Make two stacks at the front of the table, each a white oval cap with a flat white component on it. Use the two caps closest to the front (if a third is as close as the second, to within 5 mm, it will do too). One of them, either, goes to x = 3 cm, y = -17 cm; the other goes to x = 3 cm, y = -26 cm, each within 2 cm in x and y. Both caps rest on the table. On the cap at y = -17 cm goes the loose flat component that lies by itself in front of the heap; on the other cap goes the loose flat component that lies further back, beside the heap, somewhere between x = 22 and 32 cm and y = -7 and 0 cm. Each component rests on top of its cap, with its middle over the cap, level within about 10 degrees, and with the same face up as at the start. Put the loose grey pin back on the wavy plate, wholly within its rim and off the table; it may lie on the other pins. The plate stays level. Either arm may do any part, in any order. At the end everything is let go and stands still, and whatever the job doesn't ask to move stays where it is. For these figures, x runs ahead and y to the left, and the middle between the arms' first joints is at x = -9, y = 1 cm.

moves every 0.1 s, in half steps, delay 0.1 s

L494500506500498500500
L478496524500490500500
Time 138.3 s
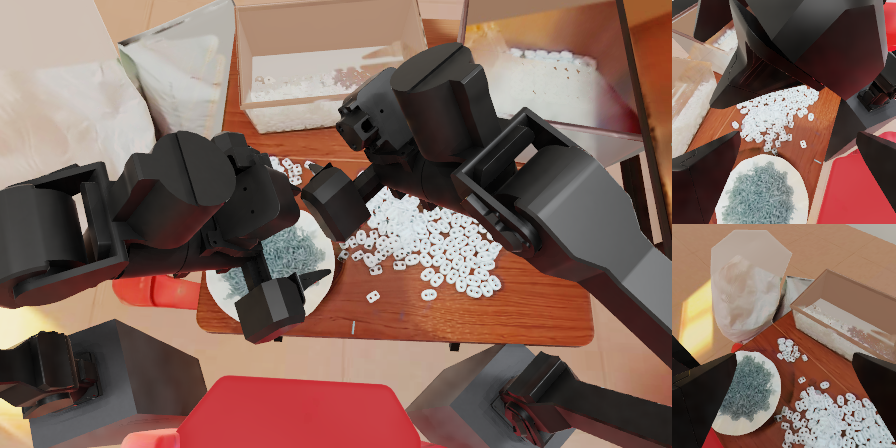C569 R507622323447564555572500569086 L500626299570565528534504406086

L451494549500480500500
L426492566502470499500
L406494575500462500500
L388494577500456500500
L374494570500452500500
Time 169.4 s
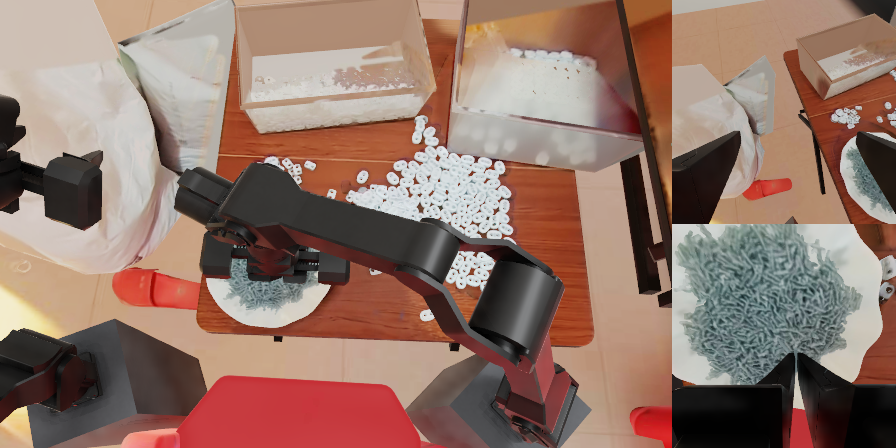C569 R487682304501600500600499494001 L434625324522565573595504469086

R497502502
hold
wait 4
R500510500
R500518500
R500522500
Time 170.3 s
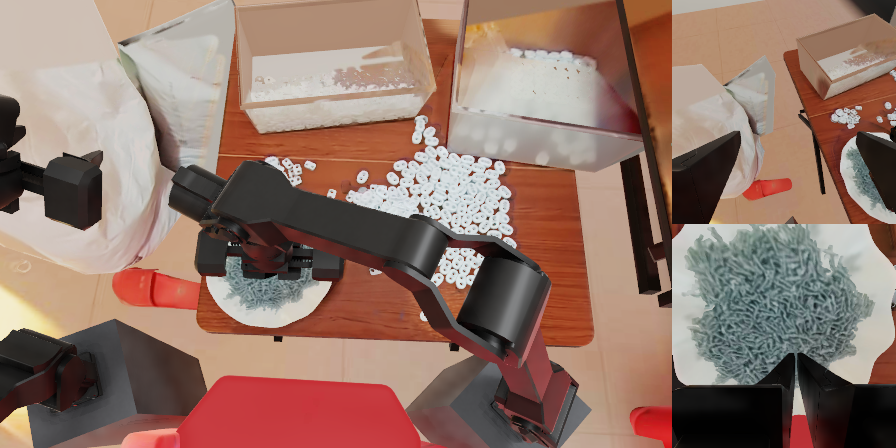C569 R486683305501600500600499495001 L434625324522565573595504469086

R498514501
R500512500
R500510500
R500512500
R500508500
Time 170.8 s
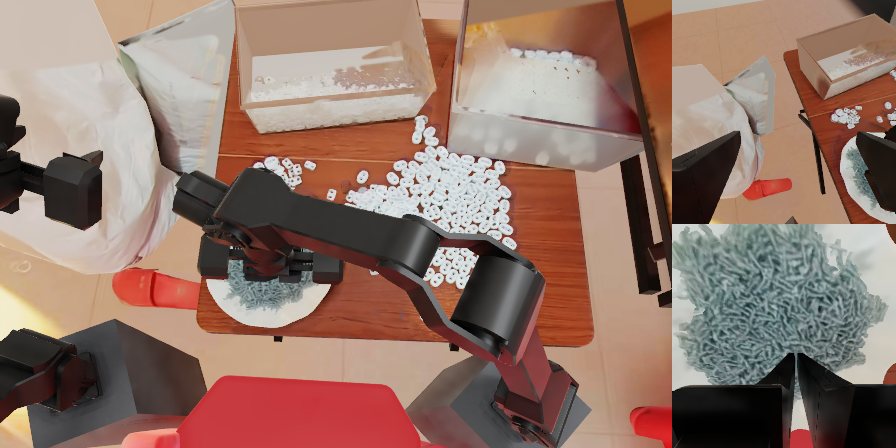C569 R486687305501600500600499495001 L434625324522565573595504469086

R502504499
hold
R500502500500500500514
R500502500500500500512
R502502499500500500510
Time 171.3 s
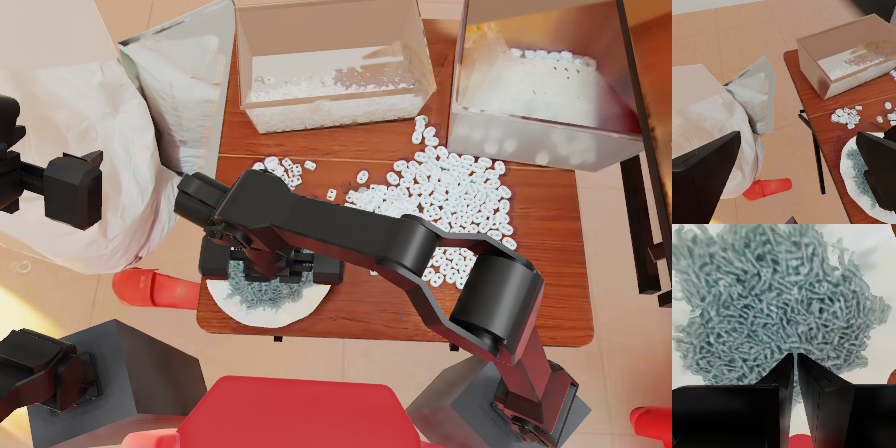C569 R486688305501600500600499495009 L434625324522565573595504469086

hold
hold
hold
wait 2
R500492500
R500484500
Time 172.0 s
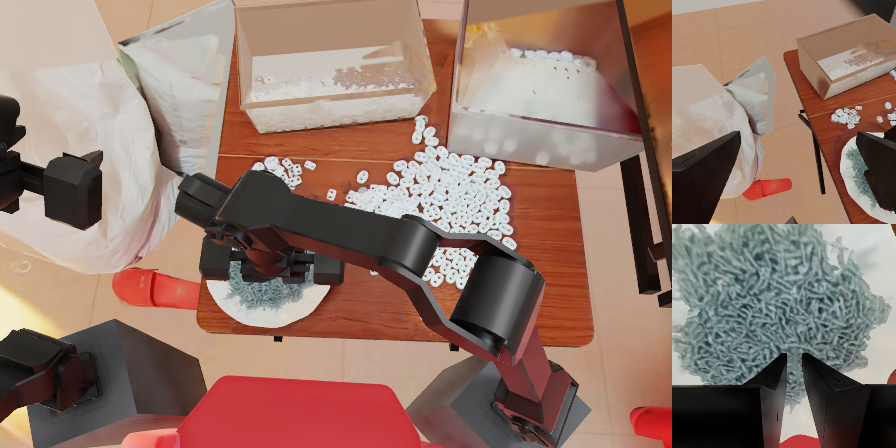C569 R486688305501600500600499495011 L434625324522565573595504469086

R500474500500500500520
R498472501500500500520
R500470500500500500508
R500476500
R500488500
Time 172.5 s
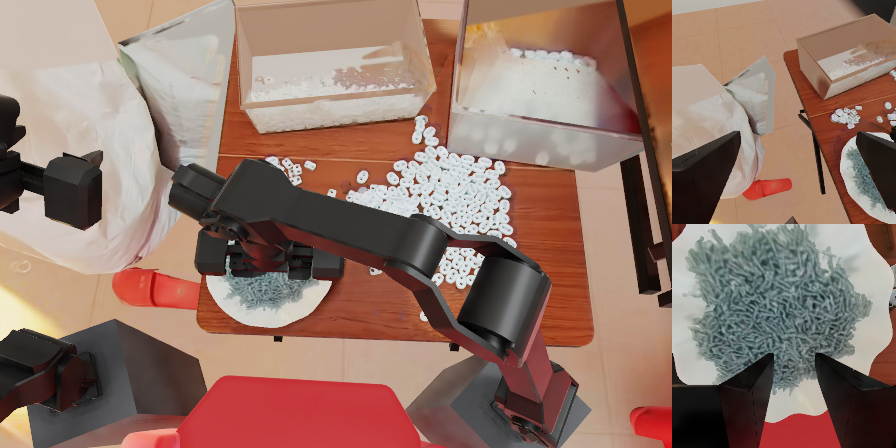C569 R486681305502600500600498495030 L434625324522565573595504469086

hold
hold
hold
R506500523503504501500
R530498576510514501500
R561496635518526498500
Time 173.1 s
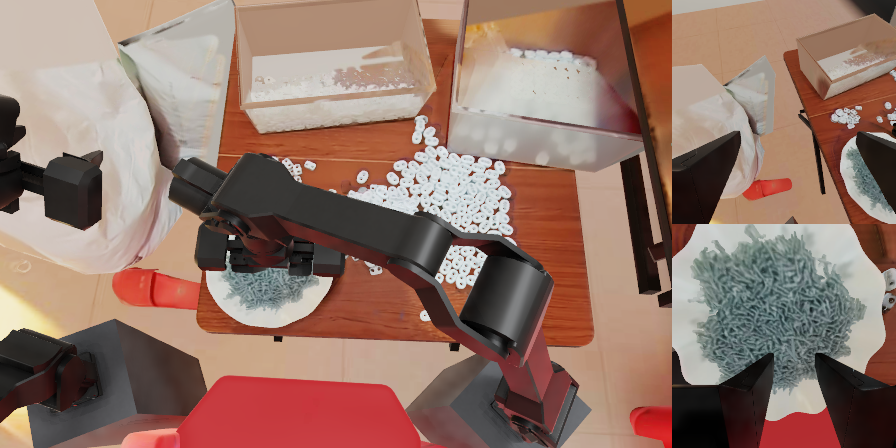C569 R487680308501600501600499492030 L434625324522565573595504469086

R587494663524532496500
R595492648521532496500
R572494596514522496500
R533498538505508497500
R506500506
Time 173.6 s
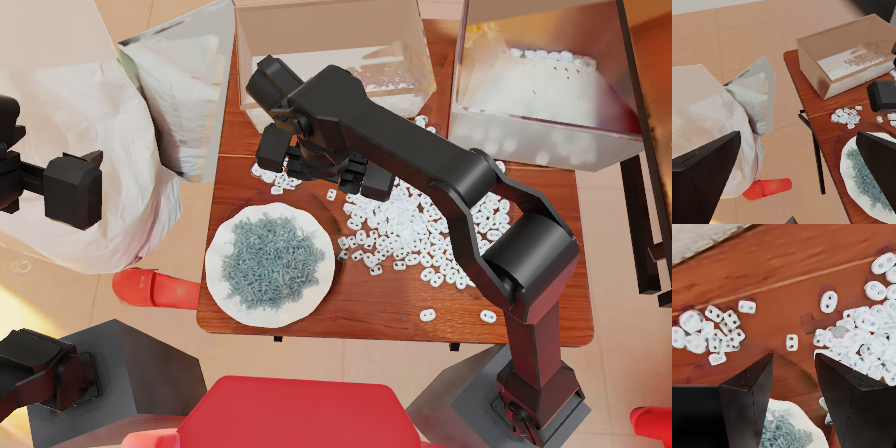C569 R505679340506599516595499470030 L434625324522565573595504469086

hold
hold
hold
R498514501500500500492
R500526500500500500492
R499532498
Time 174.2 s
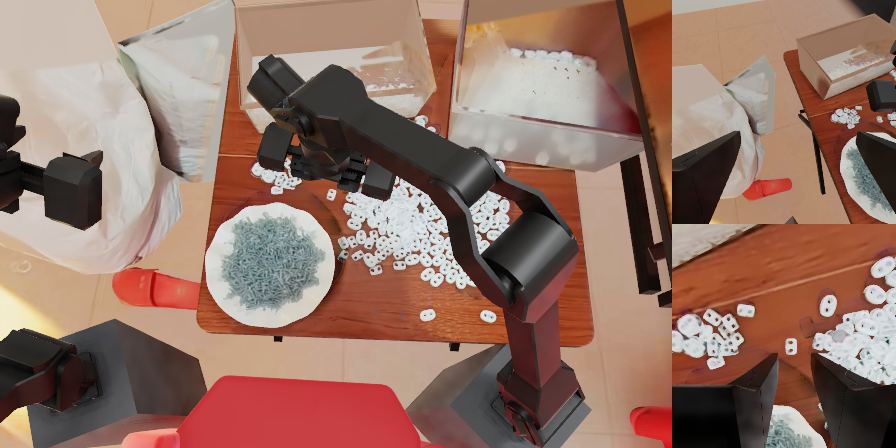C569 R505680340506599516595499470022 L434625324522565573595504469086

R500524500
R500524500
R500528500
R502532499
R500524500
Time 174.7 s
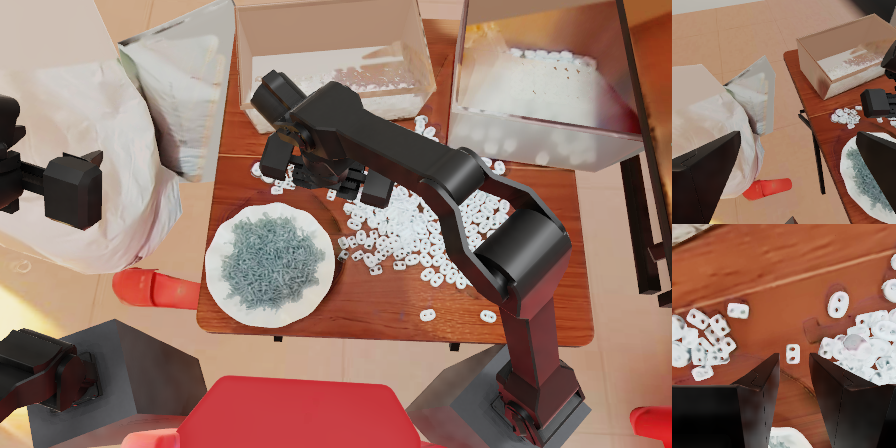C569 R505687340506599516595499470022 L434625324522565573595504469086

R500520500
R500514500
R502516499
R500516500
R500516500
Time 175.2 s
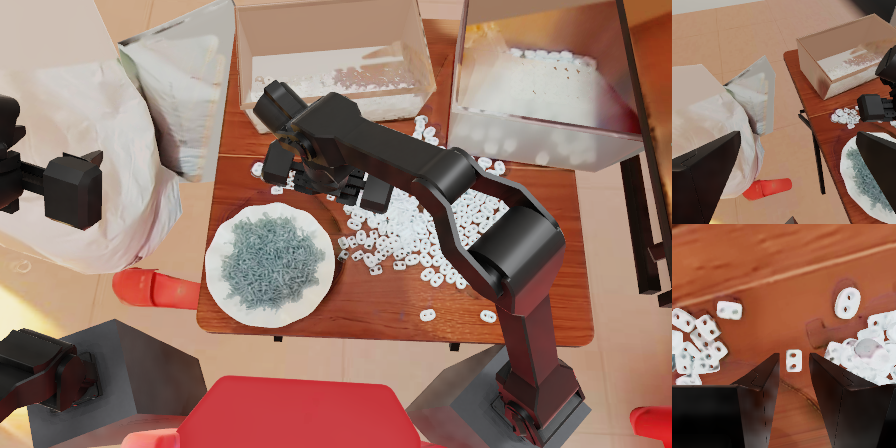C569 R505692340506599516595499470022 L434625324522565573595504469086

R500514500
R500508500
R501508497
R502506499500500500486
R502508499499500498486
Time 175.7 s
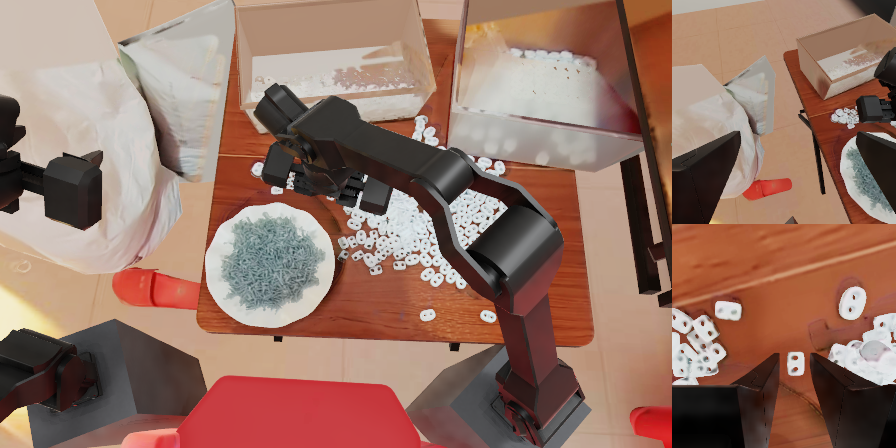C569 R505693340506598517595500470017 L434625324522565573595504469086

R500508500
R501504502
hold
R501504497
R501492497
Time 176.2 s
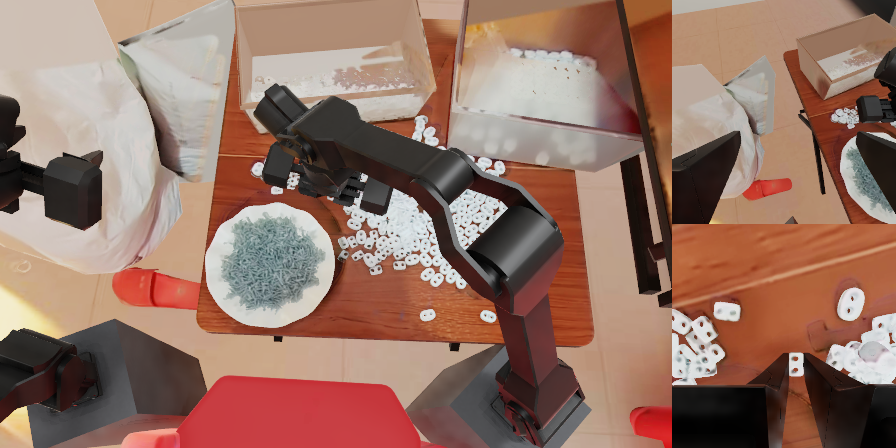C569 R505693340506598517595499470008 L434625324522565573595504469086

R501482497
R500478500
R500476500
R500472500
R502470499
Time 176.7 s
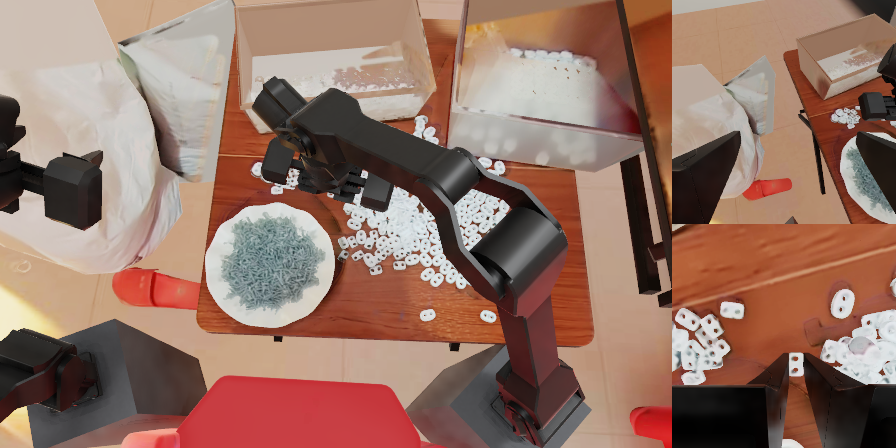C569 R505689340506599516595499470008 L434625324522565573595504469086

R502468499
R501470497
R499468498
R500470500
R500474500
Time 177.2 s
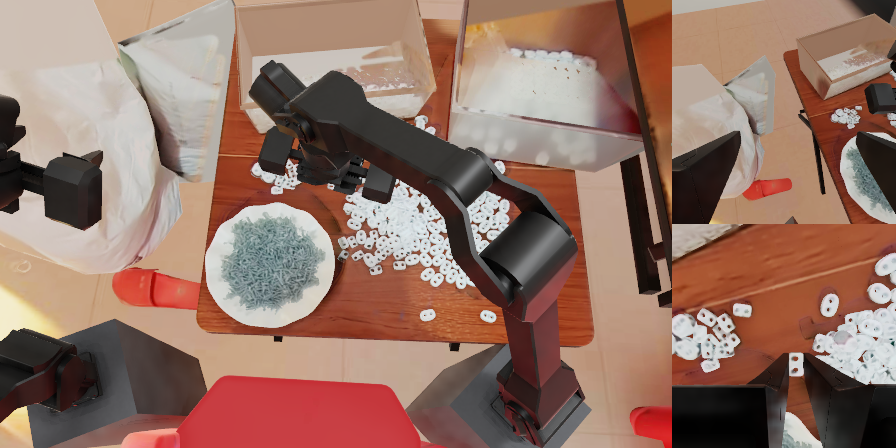C569 R505681340506599516595499470008 L434625324522565573595504469086

R500484500
R499496498
hold
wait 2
R505498497
R519490492500498500500
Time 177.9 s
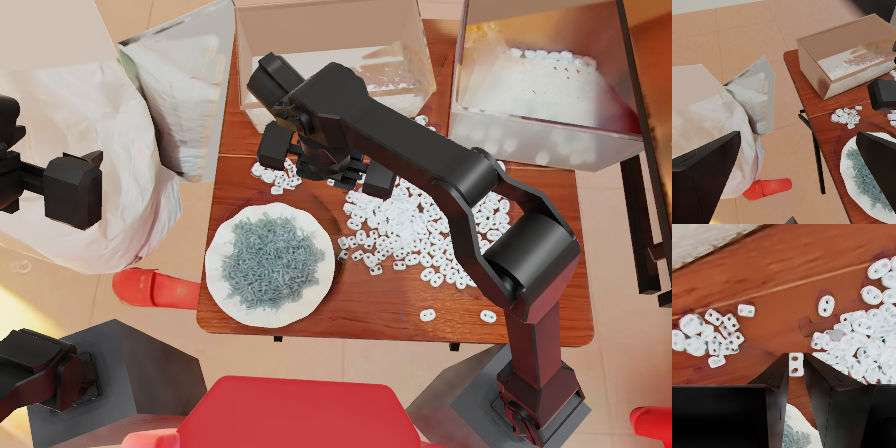C569 R505678340506599516595499470008 L434625324522565573595504469086

R539480486500496500500
R557474477498494501500
R571470467498490501500
R583472454500488500500
R591472446500488500500
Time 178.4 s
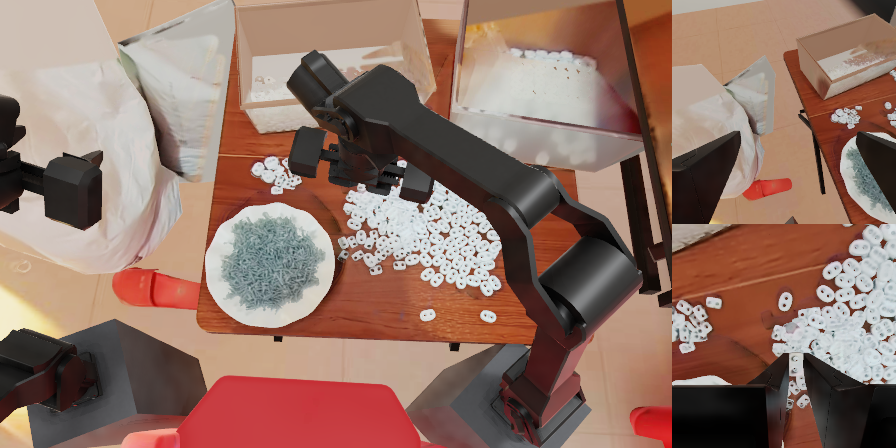C569 R518672334505599516597499475008 L434625324522565573595504469086

R596480435499488498500
R598490427499486498500
R595502419500486500500
R590514416500486500500
R580524415500486500500
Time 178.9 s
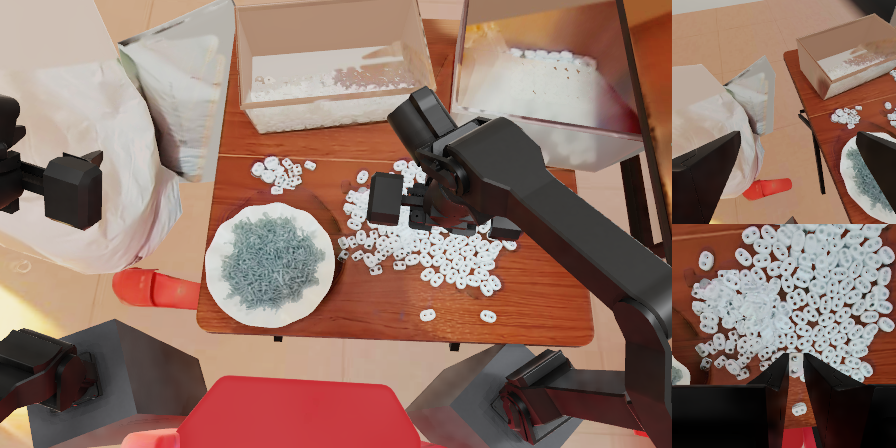C569 R542669317503599516599499486008 L434625324522565573595504469086

R571532419500486500500
R560538424500488500500
R550542431502488499500
R538542441502490499500
R529538454502492499500
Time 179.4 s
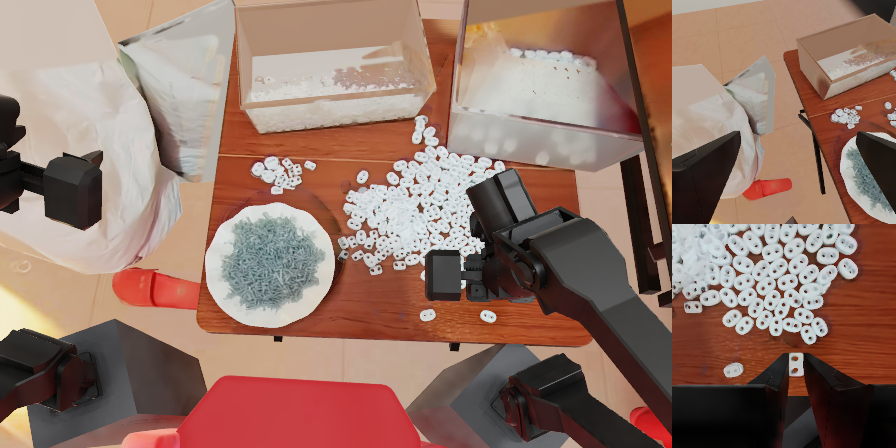C569 R558678297501599516600499497008 L434625324522565573595504469086

R519528468
R511520481500496500500
R503508493
hold
hold
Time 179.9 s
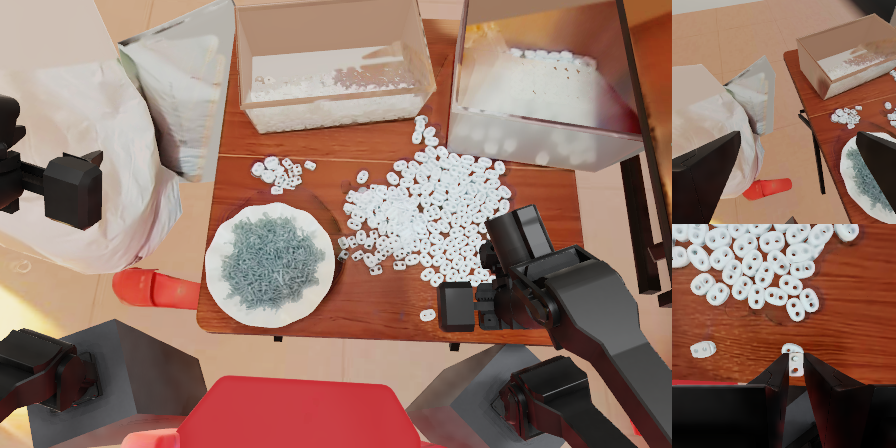C569 R561683291501599517600499502008 L434625324522565573595504469086

hold
hold
R500510500
R502524499
R500530500
R498526501
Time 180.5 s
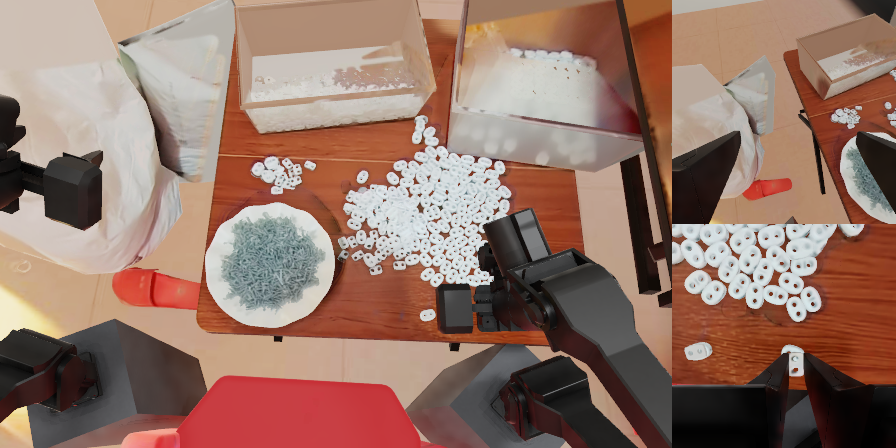C569 R561686291501599517600499501008 L434625324522565573595504469086

R500520500
R500516500
R500510500
R500508500
hold
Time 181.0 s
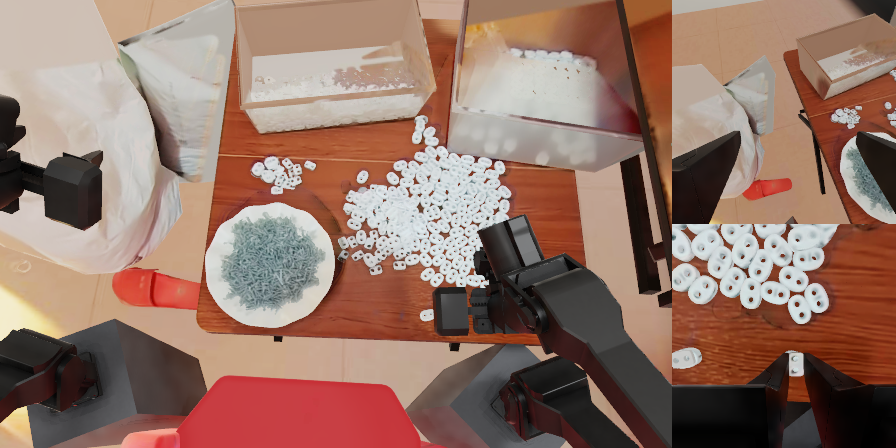C569 R561690291501599517600499502008 L434625324522565573595504469086

hold
R502502499499502498513
R502502499498502501513
R502502499500500500508
hold
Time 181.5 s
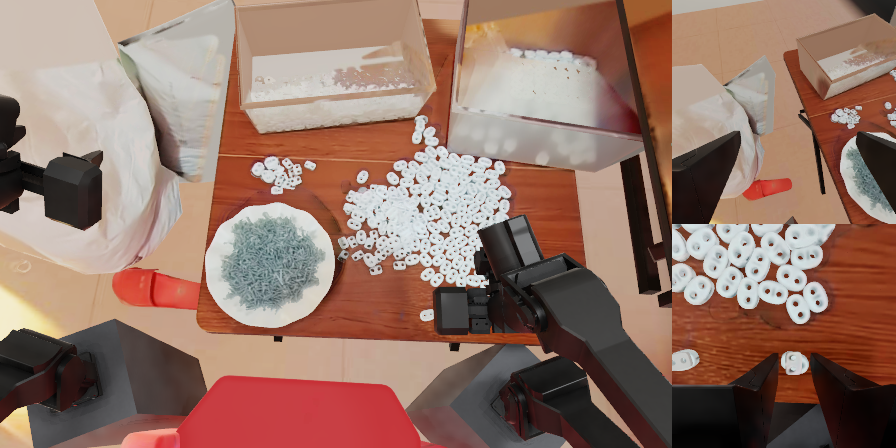C569 R561691291501599517600499501022 L434625324522565573595504469086

hold
hold
hold
R500490500
R500484500
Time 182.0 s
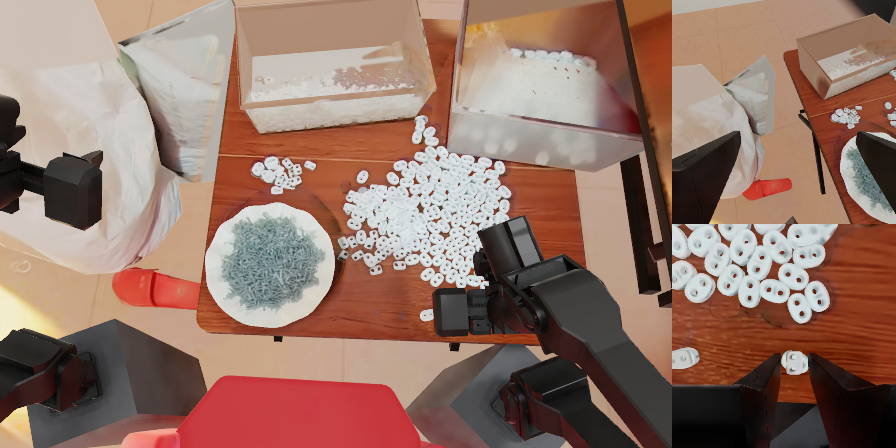C569 R561690291501599517600499502020 L434625324522565573595504469086

R500476500500500500511
R500470500500500500511
R500468500
R500470500
R498478501
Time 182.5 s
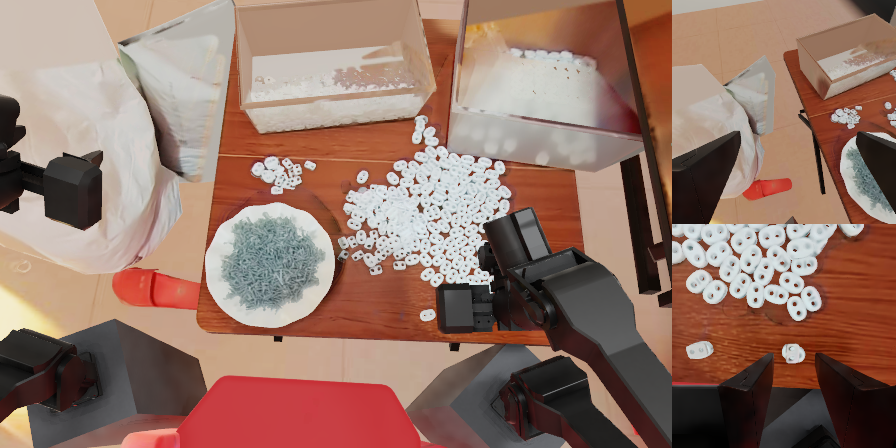C569 R561684291501599517600499501030 L434625324522565573595504469086

R498478501
R500474500
R500470500
R500470500
R500478500
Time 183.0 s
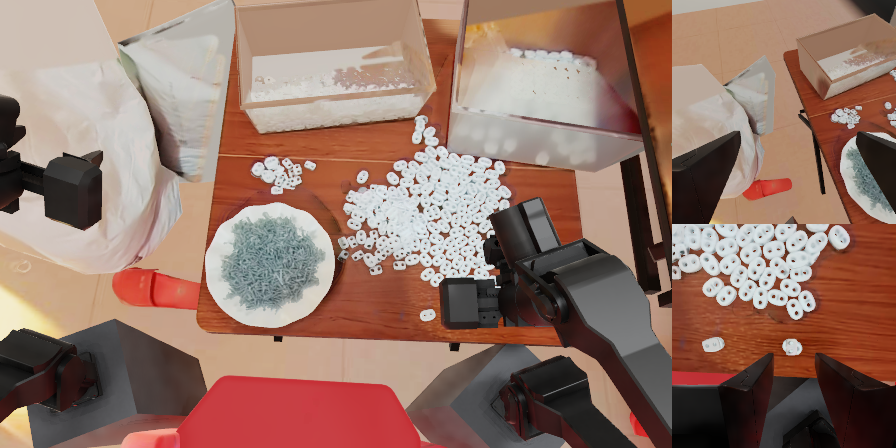C569 R561678291501599517600499501030 L434625324522565573595504469086

R500490500
hold
hold
hold
hold
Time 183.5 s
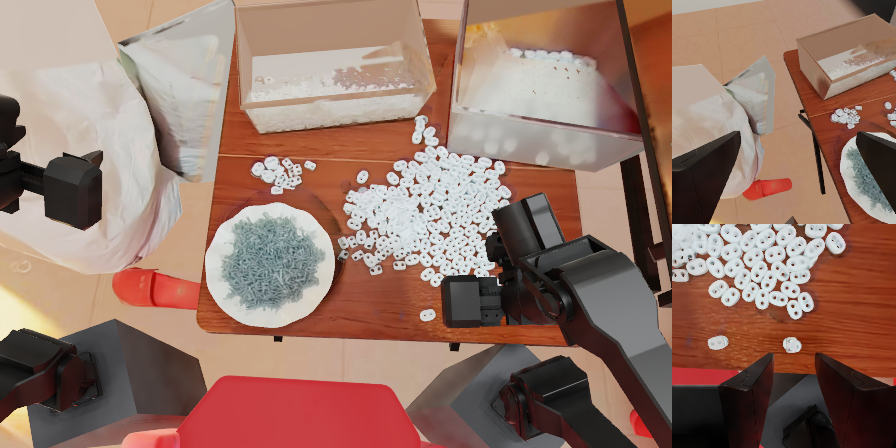C569 R561676291501599517600499501030 L434625324522565573595504469086

hold
hold
hold
hold
hold
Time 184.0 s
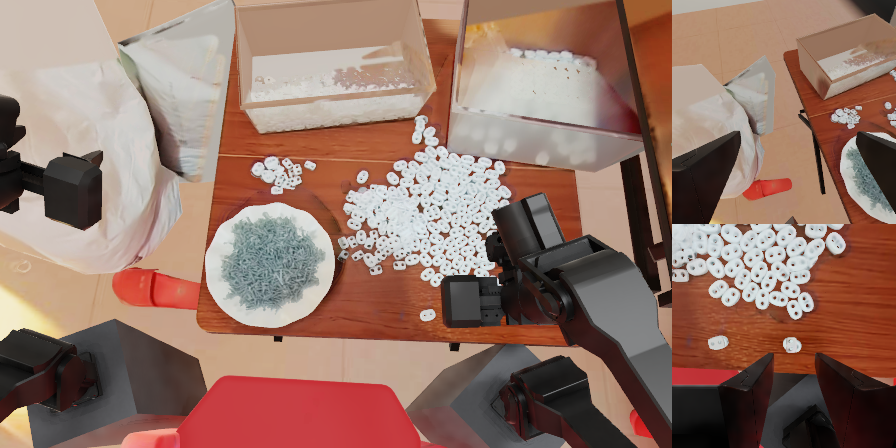C569 R561675291501599517600499501030 L434625324522565573595504469086

hold
hold
hold
hold
hold
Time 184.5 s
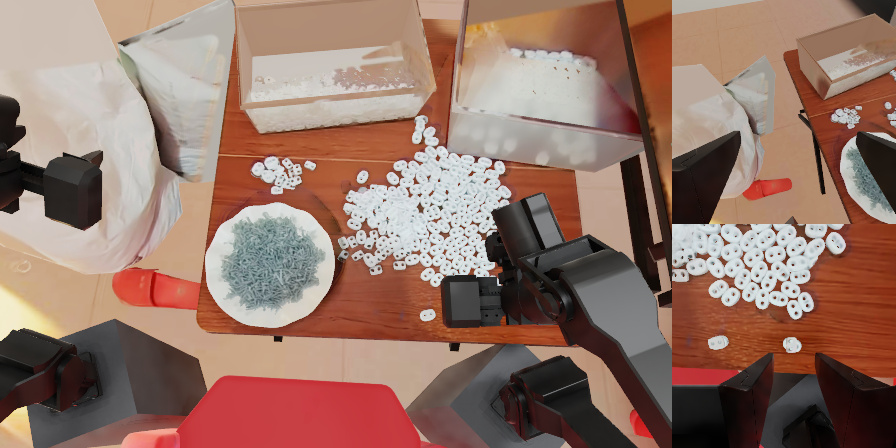C569 R561675291501599517600499501030 L434625324522565573595504469086

done
